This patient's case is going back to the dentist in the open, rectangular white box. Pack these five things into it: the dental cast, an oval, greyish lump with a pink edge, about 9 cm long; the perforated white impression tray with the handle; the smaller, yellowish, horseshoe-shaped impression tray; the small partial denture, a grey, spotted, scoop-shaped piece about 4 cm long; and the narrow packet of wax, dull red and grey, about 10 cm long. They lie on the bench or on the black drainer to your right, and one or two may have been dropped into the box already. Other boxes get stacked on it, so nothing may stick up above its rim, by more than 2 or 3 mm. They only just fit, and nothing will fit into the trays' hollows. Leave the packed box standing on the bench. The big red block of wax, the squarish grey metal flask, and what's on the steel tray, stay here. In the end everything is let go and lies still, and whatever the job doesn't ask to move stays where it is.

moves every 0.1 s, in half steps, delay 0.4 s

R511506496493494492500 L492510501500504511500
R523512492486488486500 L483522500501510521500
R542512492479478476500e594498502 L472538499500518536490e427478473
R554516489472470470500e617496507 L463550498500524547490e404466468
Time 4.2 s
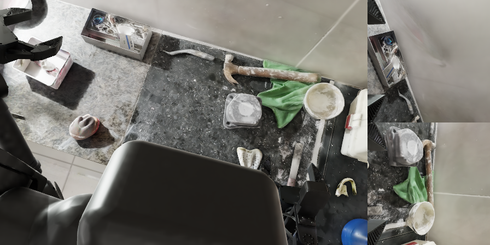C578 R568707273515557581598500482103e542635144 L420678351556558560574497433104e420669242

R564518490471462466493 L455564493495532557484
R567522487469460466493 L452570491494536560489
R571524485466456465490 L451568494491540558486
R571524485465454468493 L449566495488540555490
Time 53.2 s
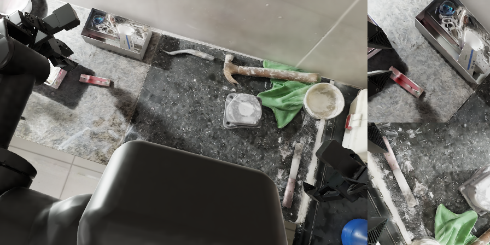C578 R588716264486596524566491575098e617600187 L417724346518598512539504408037e395657255

L520520484498538501500
L514522491497524499500
L507522495498512501500
L502512499
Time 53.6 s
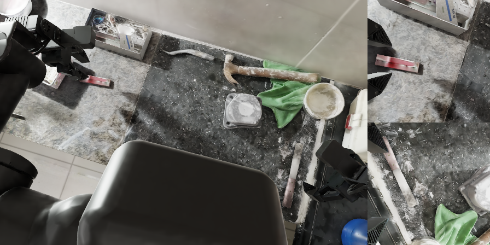C578 R588716264486596524566491575098e617600187 L425727340520598500497501400044e390652257

hold
hold
hold
L499512503
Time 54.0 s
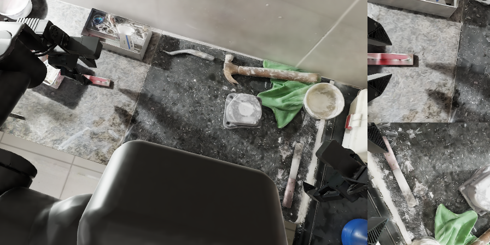C578 R588716264486596524566491575098e617600187 L428731337521598496481500402047e389651259

L499522503
L500538500
L502550499
L503546497
L503534497
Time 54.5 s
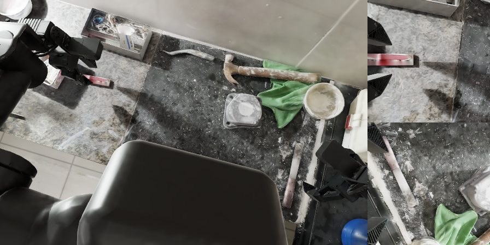C578 R588716264486596524566491575098e617600187 L428733338520598496481500402047e390651260

L502522499
L502518499
L503510501499500498460
L504504499499500498460
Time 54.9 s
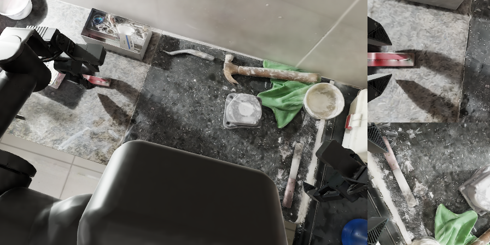C578 R588716264486596524566491575098e617600187 L428742338520598496481500402047e392653261

L504500499500500500463
L504500499500500500477
L502500499500500500477
L501502497500500500477
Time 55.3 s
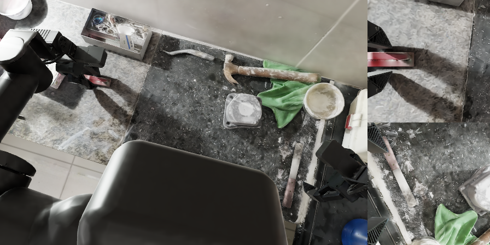C578 R588716264486596524566491575098e617600187 L428744338520598496481500402031e393654262

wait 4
L500482500
L500462500
L481428507500502500490
L465404510500504500490
L418416525503512501490
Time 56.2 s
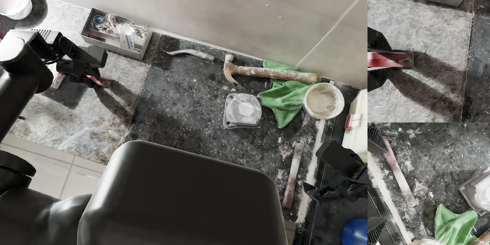C578 R588716264486596524566491575098e617600187 L429743337520598495481499402024e392653261

L382440532503520501490
L355468535501522504490
L358484538501522504490
L381496534501516502490
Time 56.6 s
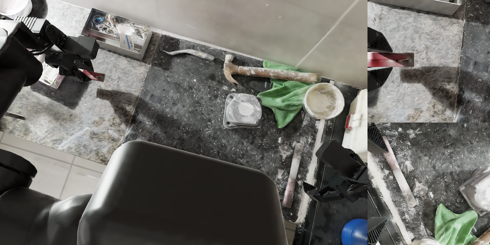C578 R588716264486596524566491575098e617600187 L425729338521598494477499403024e388649261

L403498532501512502490
L439502526501508502490
L464504524
L488500515
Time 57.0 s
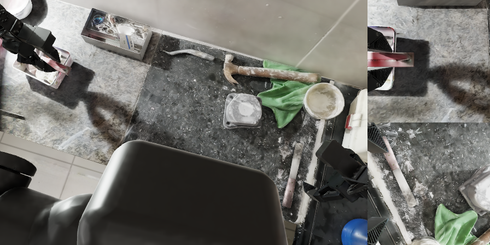C578 R588716264486596524566491575098e617600187 L399725343519598491460500408024e381639269

L499498509
L501498504
hold
hold
